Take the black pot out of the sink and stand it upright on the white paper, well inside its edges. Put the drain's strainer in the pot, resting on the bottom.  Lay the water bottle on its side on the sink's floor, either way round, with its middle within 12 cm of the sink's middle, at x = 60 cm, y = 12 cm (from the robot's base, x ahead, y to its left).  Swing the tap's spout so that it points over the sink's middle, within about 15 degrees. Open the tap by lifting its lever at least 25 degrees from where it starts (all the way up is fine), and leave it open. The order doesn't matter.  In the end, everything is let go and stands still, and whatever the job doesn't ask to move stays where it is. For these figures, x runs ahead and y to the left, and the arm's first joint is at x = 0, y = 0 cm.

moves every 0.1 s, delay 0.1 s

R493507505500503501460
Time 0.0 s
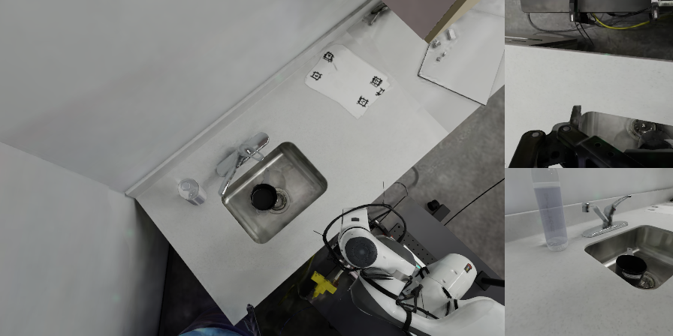C579 R583795256519597516431525432088e671723182

R485513510500507502460
R471526520500514504460
R459536528500519506465
R448547535499524507476
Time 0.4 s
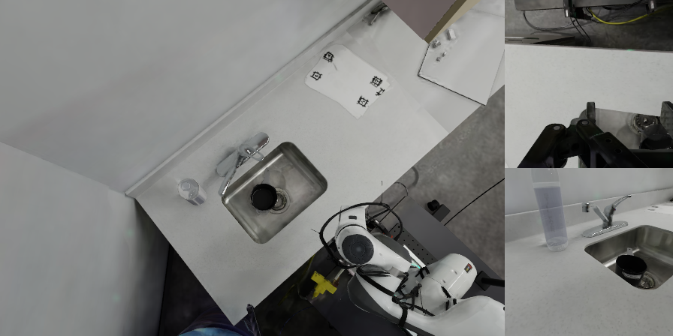C579 R579798259517597517426524437060e668722184

R441553539498527507486
R436554541498529508500
R431553542497530508500
R429552543498530509500
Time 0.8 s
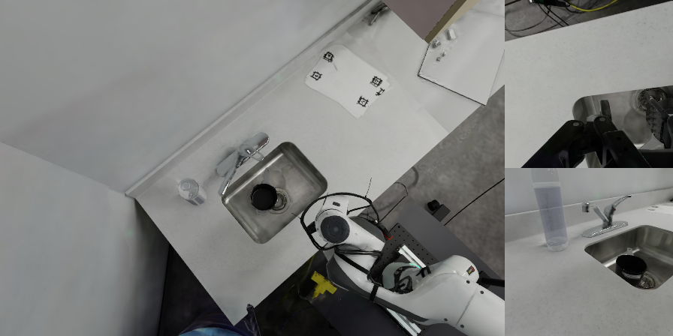C579 R563815270512598513409516461040e652717198

R429551545498529508500
R431554546499529508500
R432556546499528508500
R436562543499526507500
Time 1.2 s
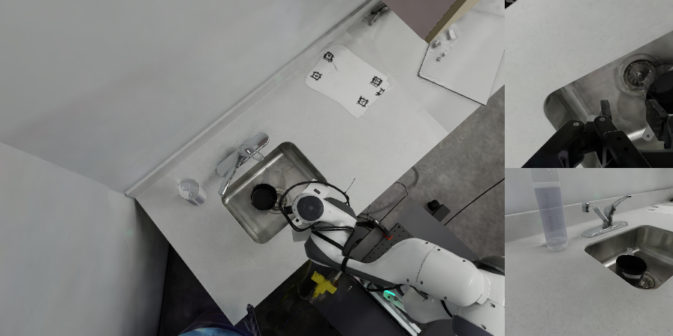C579 R548829280507599510401509485040e637717215

R441568540499524507500
R452569532499519505500
R462569527499514504500
R474557519500509502500
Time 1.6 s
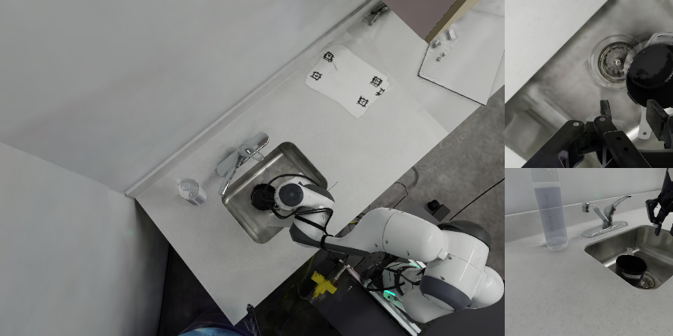C579 R534848289503600508400502507040e625723235

R482545513500505501500
R487525509501503501500
R490510508
R492500508
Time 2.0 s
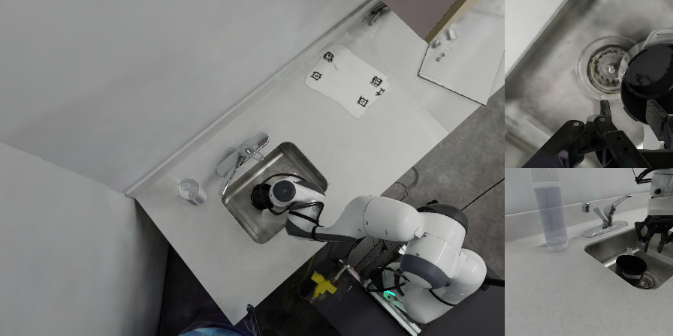C579 R530863291502600506401501512040e618730245

R493496507
R494496507
R496498505
R498500503
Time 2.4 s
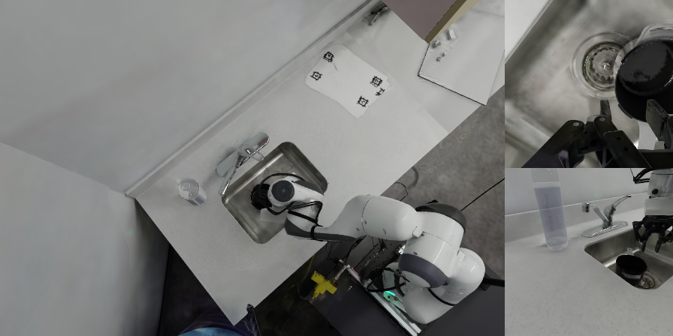C579 R529862293501600508401500513040e617731245

R500501502
hold
hold
hold
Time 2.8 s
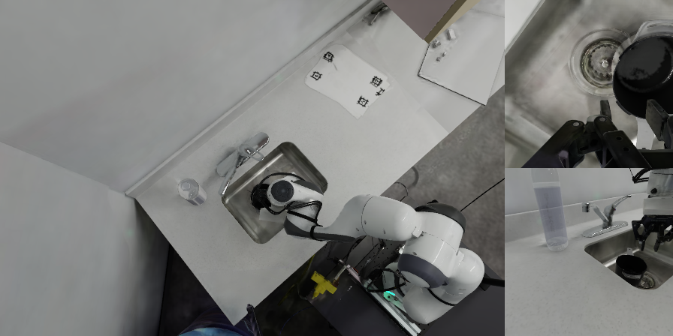C579 R529862293501600509401500513040e617731245

hold
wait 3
R502508498
R504517496
R505529495
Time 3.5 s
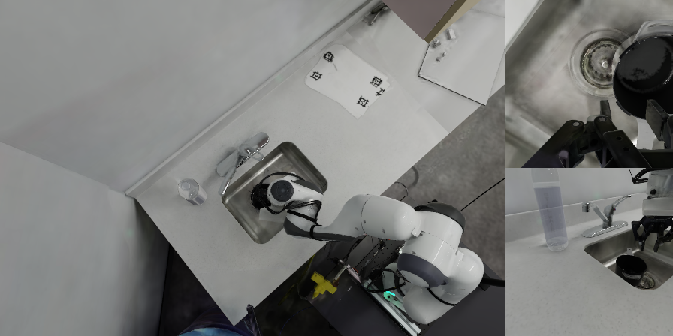C579 R529863293501600508401500513040e616732246

R504538495
R503539496
R502538496
R501532497
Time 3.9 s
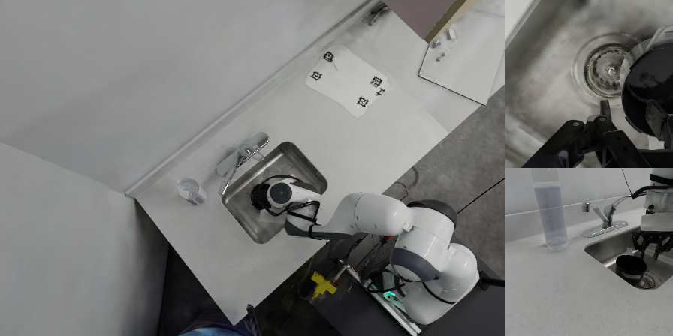C579 R530874293503600508401502513040e613735249

R500527498
R498516499
R497508499
R497502500
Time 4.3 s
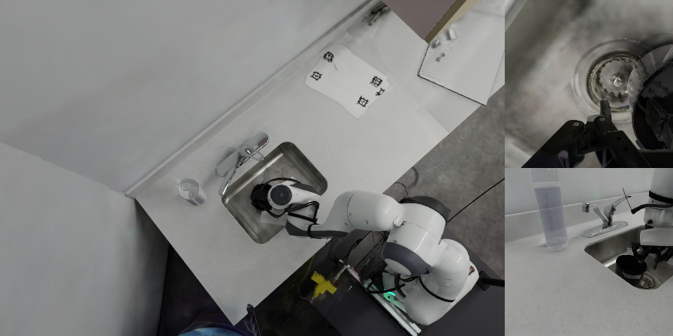C579 R531880292503600508401502513040e610739251

R496499501
R497498501
R497499501
hold
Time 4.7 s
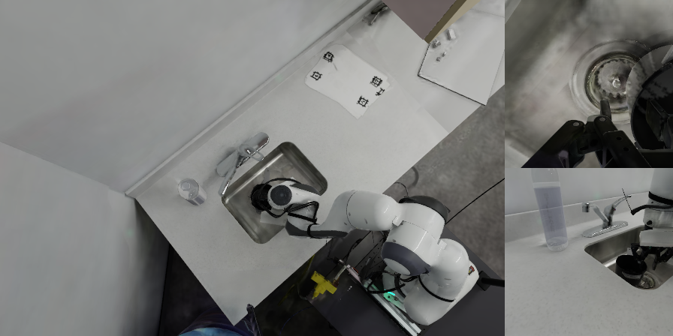C579 R530880292502600508401501513040e610739252

hold
hold
R502500498
R502500498
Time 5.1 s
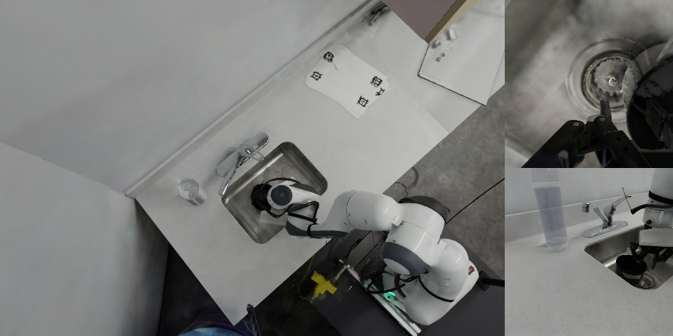C579 R529880292501600508401500513040e610739252

R502500498
R502500498
R502500498500500500460
R502500499500500500460
R502499500500500500463
R501499500500500500473
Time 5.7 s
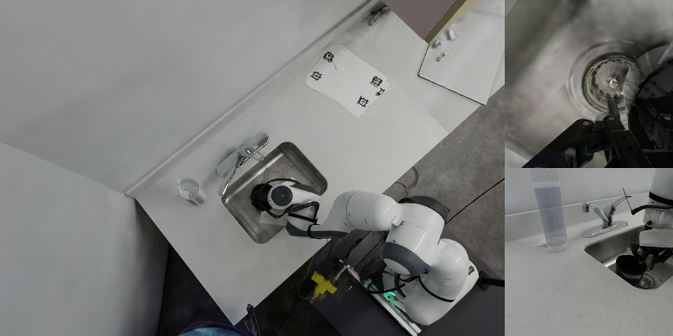C579 R530881292501600508401500513017e610739252

R501498500500500500483
R501498500500500500493
R502500500500500499494
R503500499500500499494
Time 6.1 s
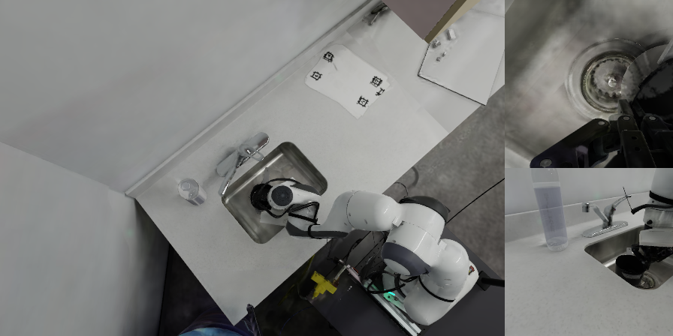C579 R529880292501600508401500513006e610739251

R502500499500500499494
R503500499
R502500499
R502500499
R502500499
R502500499
R502500499
R502500500
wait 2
R501488500
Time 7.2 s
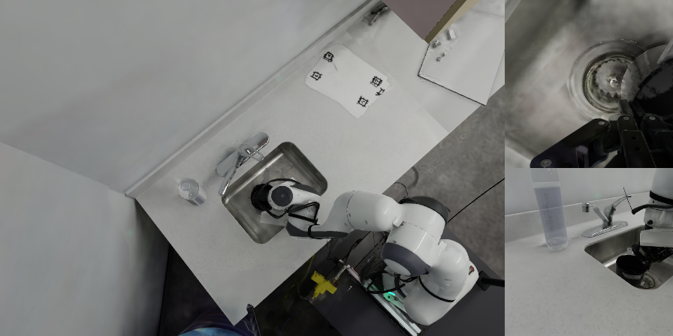C579 R530880292501600508401500513006e610738251

R500476500
R499452500
R496431500
R496411498
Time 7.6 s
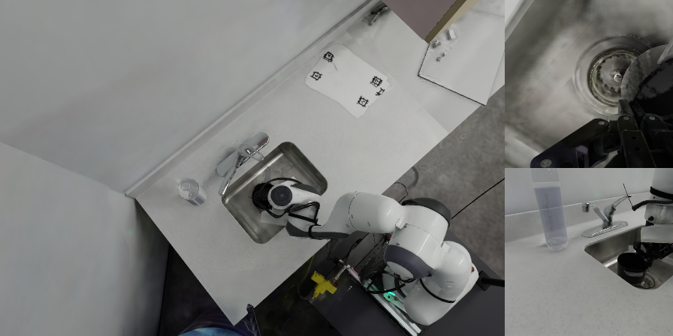C579 R531873293504599509401503514006e613735247

R497399498499498503494
R501395499499498503494
R504396500498498503494
R525415508498497502494
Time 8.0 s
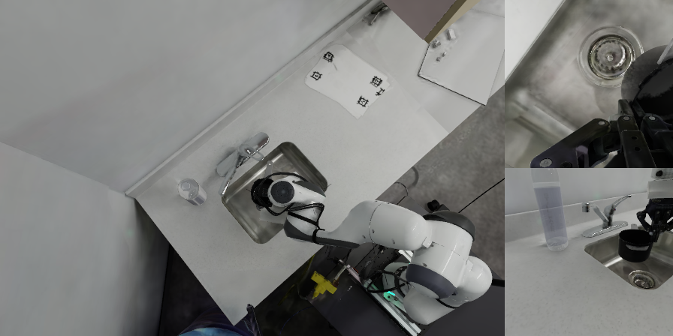C579 R531845293504599510401502515006e622725237

R543433517498497503494
R557461535498497503494
R566482548498497503495
R565494560498497503494
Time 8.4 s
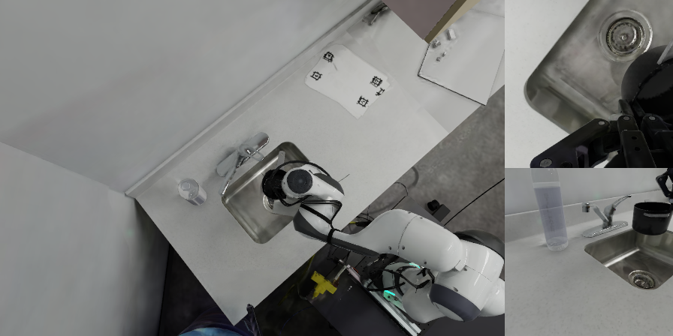C579 R544829299504599510401503515006e631719228

R558499566498497503494
R549499572498497504494
R542499575499497505494
R536499580499497506495
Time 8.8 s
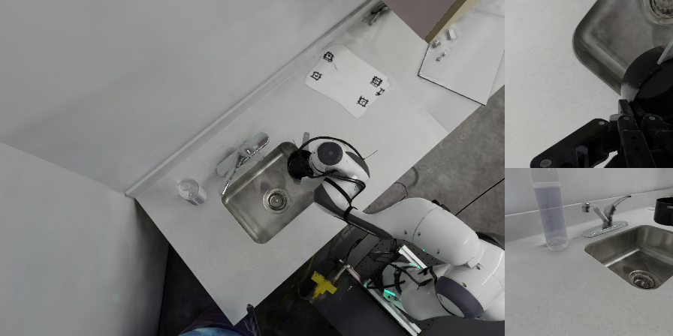C579 R569829319507599508401505516006e636719230

R531500585500497506494
R528501590500496506494
R528502593500496506495
R528502595499496505494
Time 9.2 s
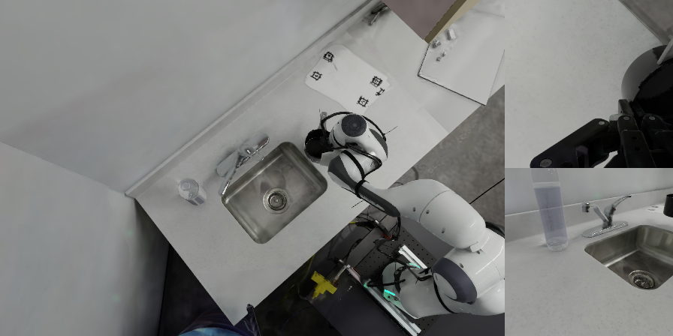C579 R583828337506599509401505516006e637720236

R529502597499497505494
R530502597499497505495
R531502597499497505494
R532503597499497504495
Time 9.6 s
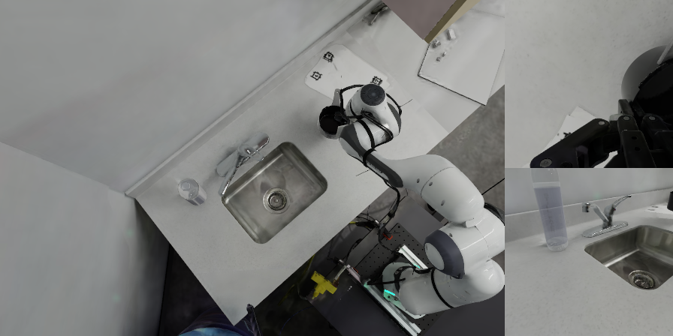C579 R597829361505599509401504516006e638726250

R532503598499497504495
R533503599499496504495
R533504601499496505495
R531507597500496505495
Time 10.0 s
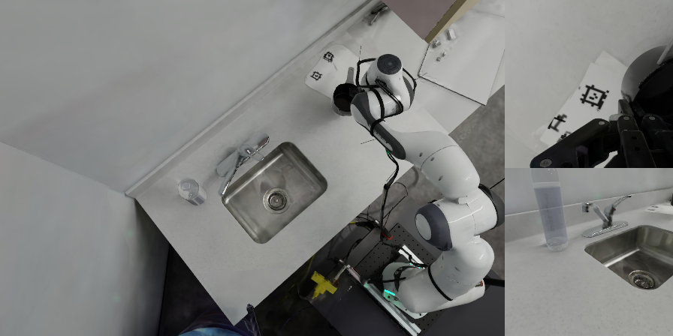C579 R613828386507599508401505516006e638739267

R527511591500497506495
R515510572501497506495
R505510560504497506495
R499506551506496506495
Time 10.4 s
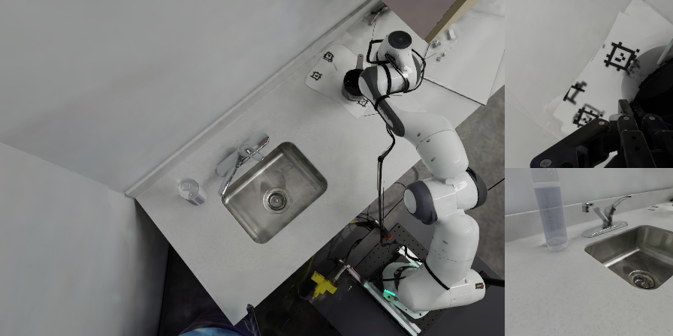C579 R623834403507600505401506516006e639756281

R496504534504496506495
R496504524502496506495
R496503518502497505495
R497501515502497505495
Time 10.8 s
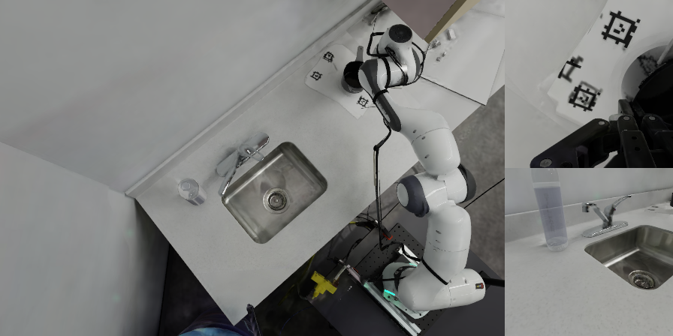C579 R622835408506600506401505516006e639765285

R497500513502497505495
R497500511501497505495
R498499511502497505495
R499496511503498504495
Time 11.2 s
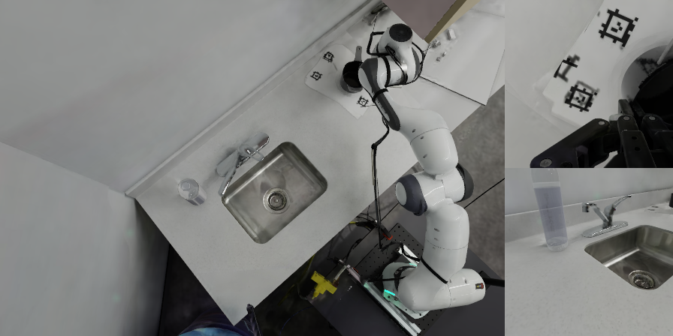C579 R622837409503600506401503514006e639768286

R499492510503499502495
R498490508503500501495
R497491505
R497496501
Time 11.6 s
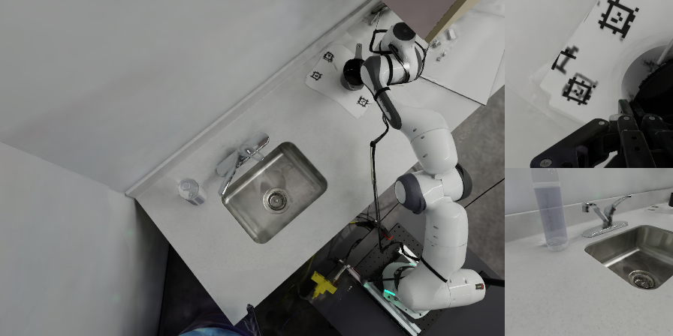C579 R622835412501600508401500513006e640770287

hold
R501502498
R501502498
R501502498
R501501498
R501501498
R501500498
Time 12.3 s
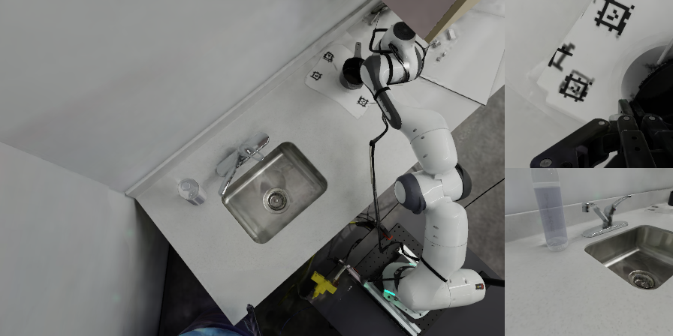C579 R621836412501600508401500512006e640770287

R501500498
hold
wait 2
R501498500
R501498500
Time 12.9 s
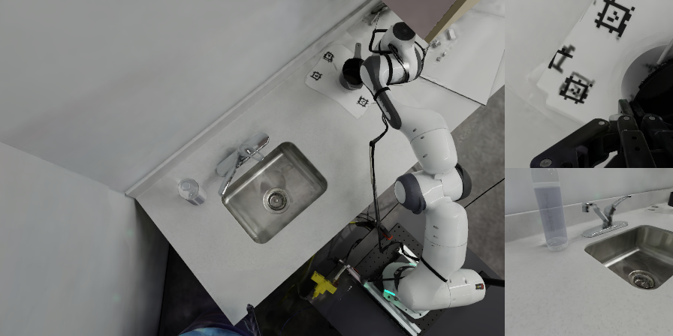C579 R621836412501600508401500513006e640770287

R501498500
R501505500
R501514500
R501521499
R502525499
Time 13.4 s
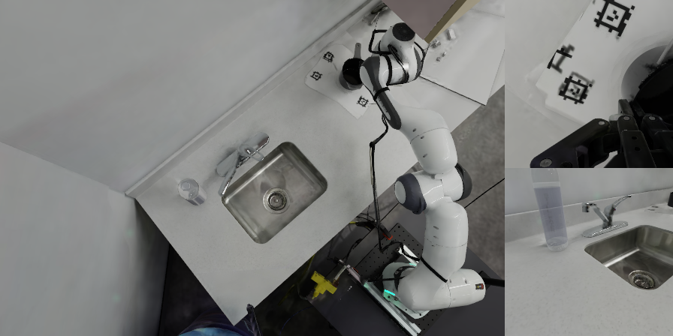C579 R621838412501600508401500513006e640770287

R502518499
R502510499
R502503500
R502501500
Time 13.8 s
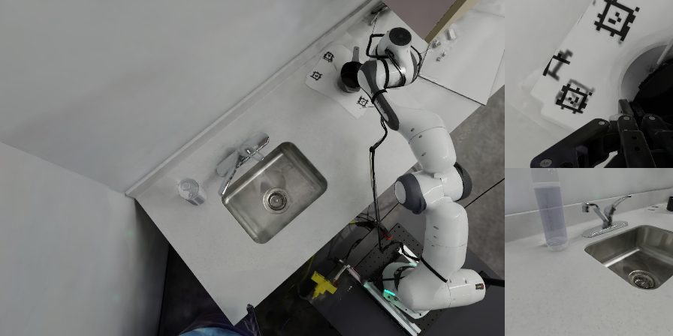C579 R621843411501600508401500513006e640770287

R502501500
R502501500
R502501500
R502501500
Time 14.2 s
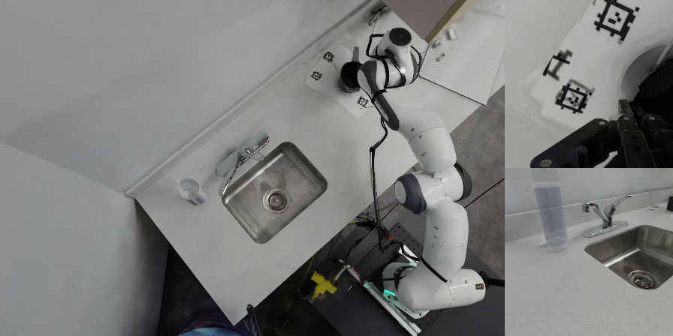C579 R621843411501600508401500513006e640769287

R502501500
R502501500
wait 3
R501501500500500500525
R500501500500500500525
R500501500500500500523
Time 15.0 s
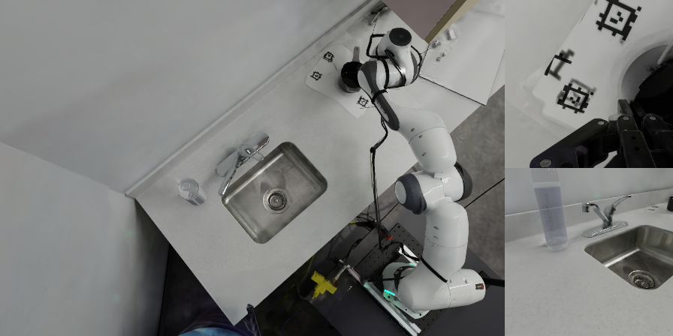C579 R622843411502600508401501513016e640769287

R498499501500500501514
R498498501
R498498501
R498498501
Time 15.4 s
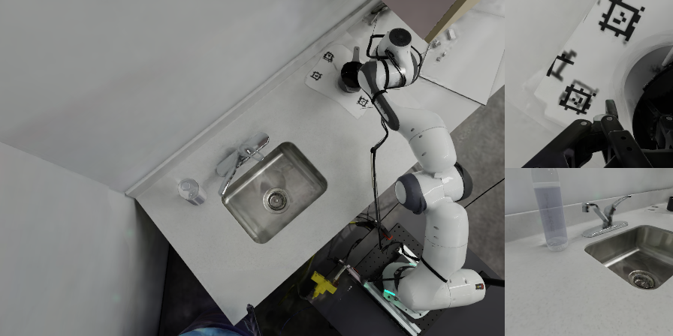C579 R622843411502600508401501513030e640769287

R498498501
R498499501
R498499501
R498500501
R498500500
R498488501
R498476501
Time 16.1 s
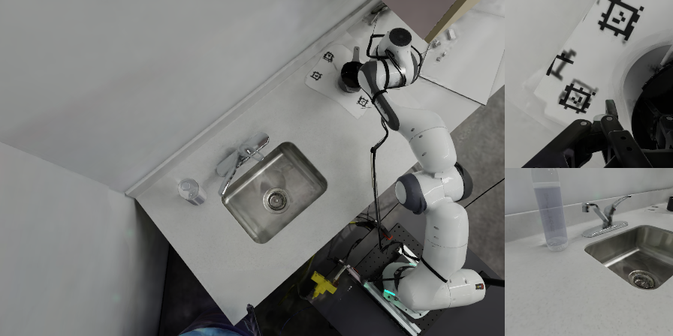C579 R622843412502600509401501513030e640769287

R495456495
R491440487499501500500
R479449471499504500500
R477466466499504500500
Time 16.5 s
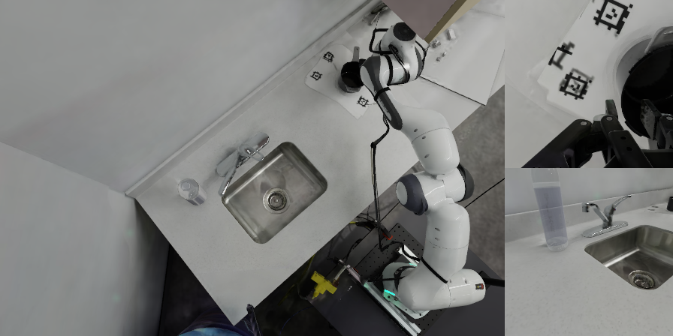C579 R620829411501599511401500514030e639764285

R466485447498507499500
R458500432498509499500
R453508420499510498500
R452509410500511497500
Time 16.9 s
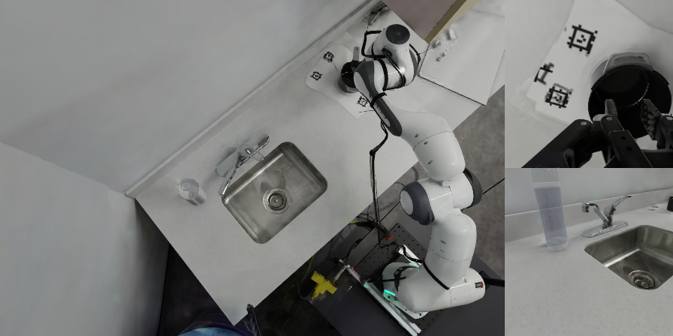C579 R608824402501599511402498520030e637752278

R455508406500512497500
R459506405501512496500
R462506407502512496500
R463506410502512496500
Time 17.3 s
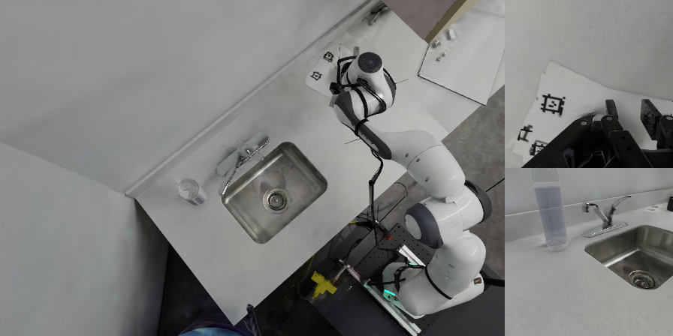C579 R587826376503599510405499532030e632736262

R462506413503512497500
R461506416503512497500
R460505418503512497500
R459505420504512497500
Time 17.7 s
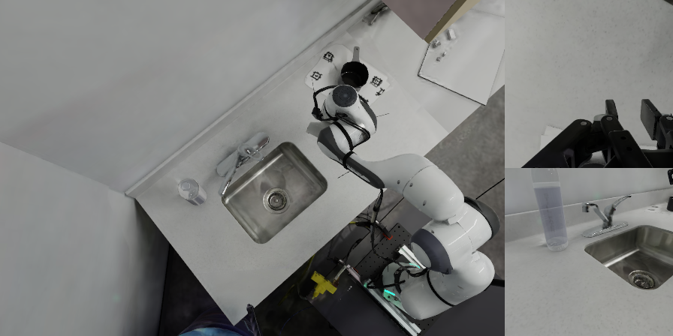C579 R571828352506599511410501543030e629728249

R458505422504511498500
R457505424504511498500
R457505426504511498500
R457509428504512498500
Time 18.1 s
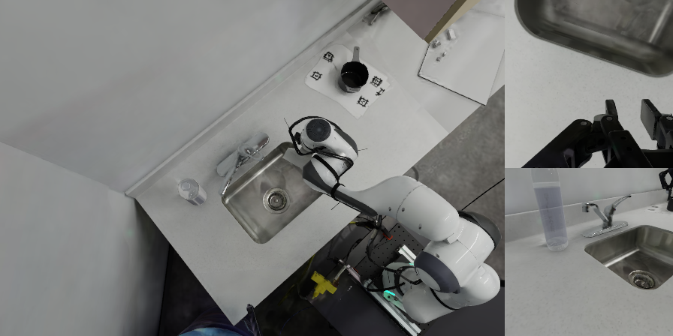C579 R556829331508599512414501552030e628724240

R457514430504512498500
R462531436503510498500
R466545442502509498500
R475565457502506498500
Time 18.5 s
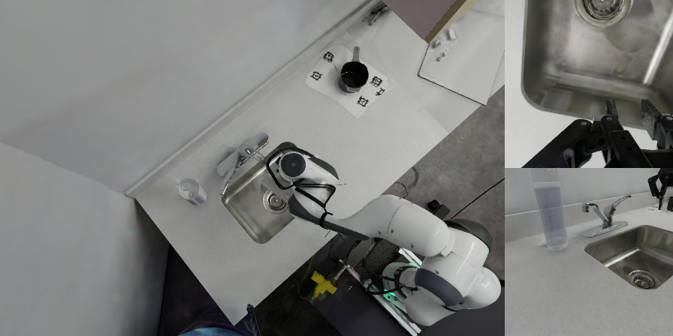C579 R541833309510599513420500561030e624724236

R479581470502504499500
R485593481501503499500
R487598486
R489593489
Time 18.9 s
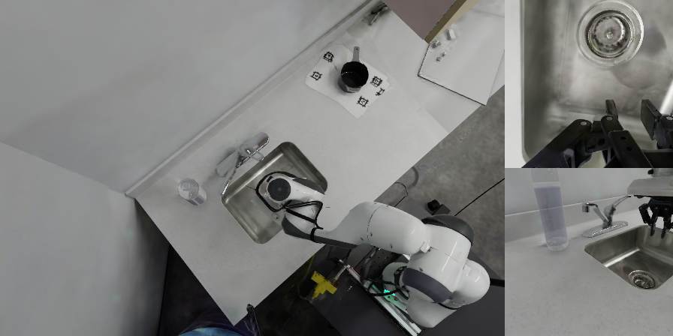C579 R534854297512598513423500564030e616728238

R489587492
R491569495
R491553498
R491531503
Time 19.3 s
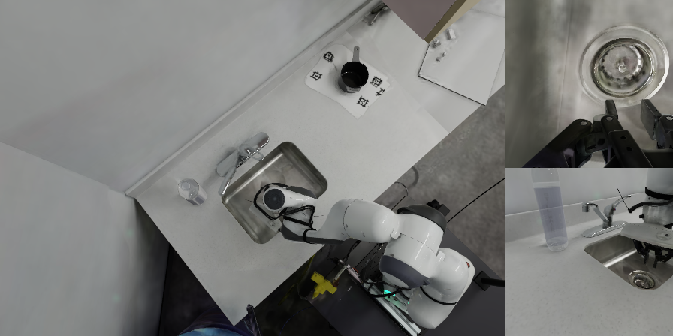C579 R533878292512599512424501565030e607737245

R492516507
R493506509
R495503509503499499500
R496503508
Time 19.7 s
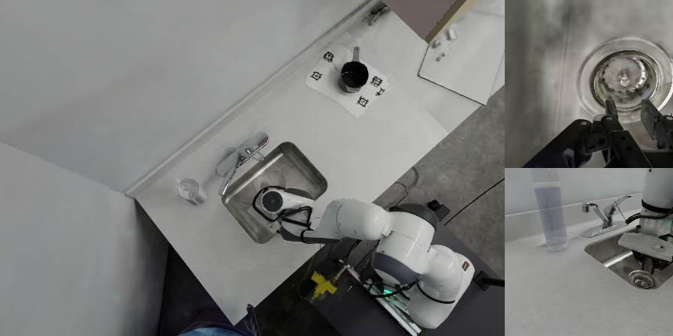C579 R532883291512599512424501565030e604740246

R498505507
R498505505
R499505503
R499504502
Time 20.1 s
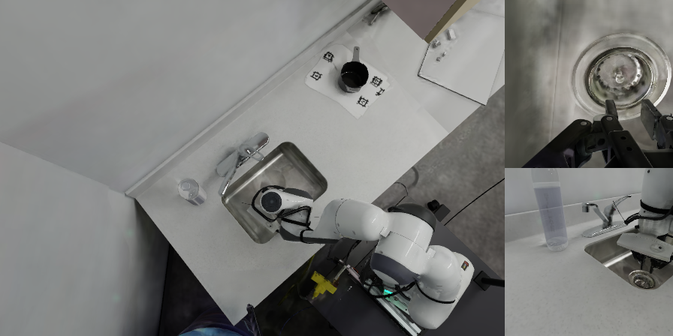C579 R531883293512598514423500564030e603741246

R500502501
hold
hold
R501498500
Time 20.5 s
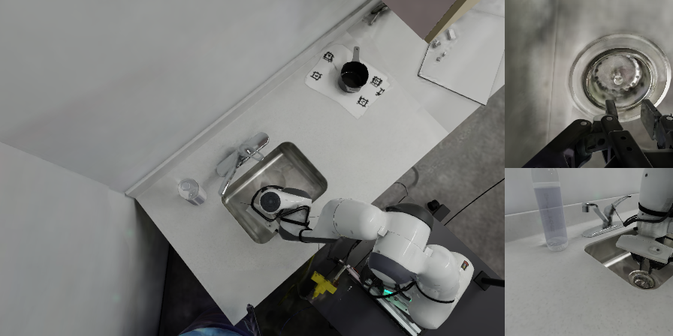C579 R531884293513598514423501564030e601743247

R501498499
R501498499
R502498499
R502498499
R502498499
R501498499
R501510499
R500522498
R500533498
R499541499
R496542501
R493539502
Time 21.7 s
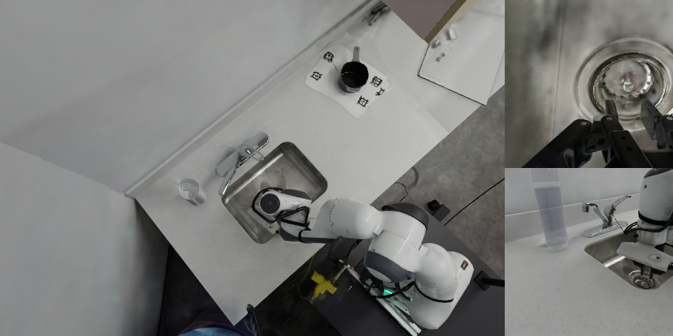C579 R533892292515598514423502564030e599746248

R492527503
R492517504
R492509504
R493505504501500503500
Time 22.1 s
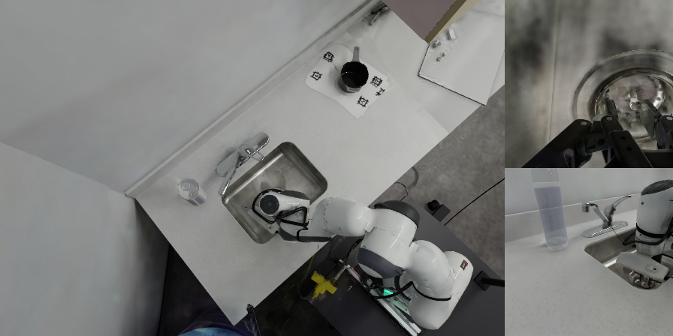C579 R532898292515598514424503564030e596750249

R493504503
R494505502
R496505501
R498504500
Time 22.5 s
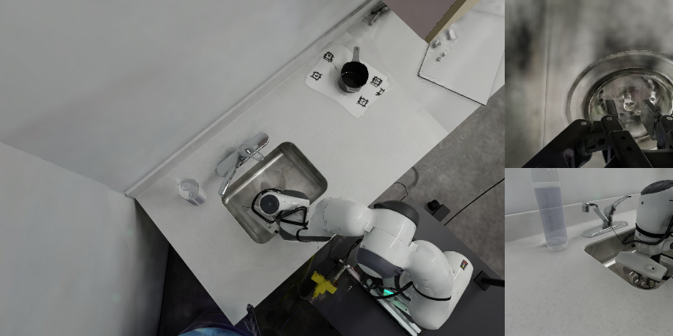C579 R531898293513598514423501564030e596750249

R499503500
hold
hold
hold
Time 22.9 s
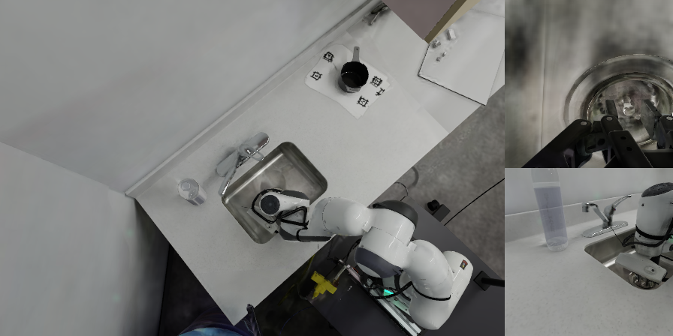C579 R531899293513598514423500564030e596751250

R500499500500500500470
R500499500500500500470
R500499500500500500472
R500499500500500500483
